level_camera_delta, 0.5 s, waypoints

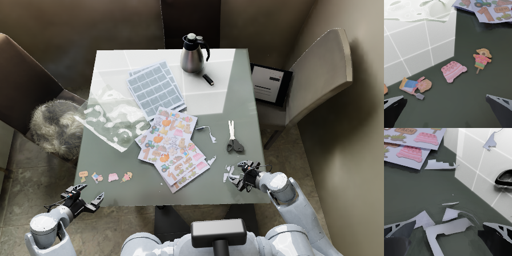R 183 1111 280, -55 71 44, 62 0 78, 66. L -425 1057 188, 28 70 65, 92 1 -40, 78. Camera 1146, -1 91 41, 100 1 0

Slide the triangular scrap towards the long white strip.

R491505506500500500436 L500500500501500499501
